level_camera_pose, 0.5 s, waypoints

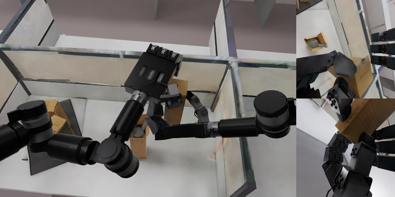R 94 605 452, -5 -39 92, 99 9 9, 44, tips -111 -58 136, -122 -126 130, -87 -134 131, -60 -148 126. L 70 587 456, 12 99 12, -22 -9 97, 90, tips -110 51 140, -141 152 136, -116 172 135, -91 191 127. Camera 1032, 0 81 59, 100 0 0
R524651363495461592599509509044t500500500i500500500m500500500r500500500 L517647364512599512478491597090t500500500i500500500m500500500r500500500

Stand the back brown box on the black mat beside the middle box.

R523650362495461592599509509042i500500499m499499500 L518647364512599511478492597064t500507496i515482500m518478501r516478501
